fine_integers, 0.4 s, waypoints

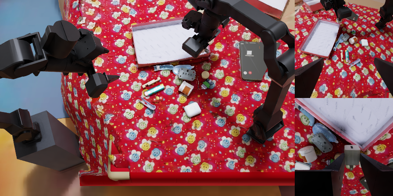R 289 -210 127, 1 1 -100, 75 -66 0, 21. L 131 87 285, 27 -70 -66, -93 -38 2, 86. Camera -217 -28 934, 35 2 -94, 0 -100 -2
28892,-20954,12686,-28587,-12879,-155,2052,13089,8710,28493,20743,-13824,9315,8582

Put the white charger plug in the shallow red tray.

29499,-20145,13172,-28902,-12171,-129,0,13089,8709,28496,20737,-13814,9324,8600
